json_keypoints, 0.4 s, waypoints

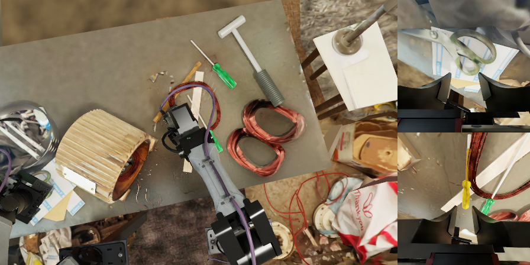R 295 -128 34, 17 11 -98, 51 -86 -1, 40. L 203 369 29, 16 23 -96, 77 -64 -2, 72. Camera 219 -134 923, 14 -1 -99, -14 -99 0
{"right": {"points": [274.3, -141.5, 151.4, 280.0, -102.1, 34.2, 310.5, -153.8, 33.7]}, "left": {"points": [183.2, 341.6, 144.5, 238.2, 339.2, 28.3, 167.5, 398.2, 30.1]}}

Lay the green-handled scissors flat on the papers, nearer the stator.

{"right": {"points": [279.0, -139.8, 139.7, 289.2, -99.1, 23.3, 319.0, -151.4, 23.2]}, "left": {"points": [188.4, 342.6, 132.9, 251.5, 345.6, 20.9, 181.1, 405.3, 20.9]}}
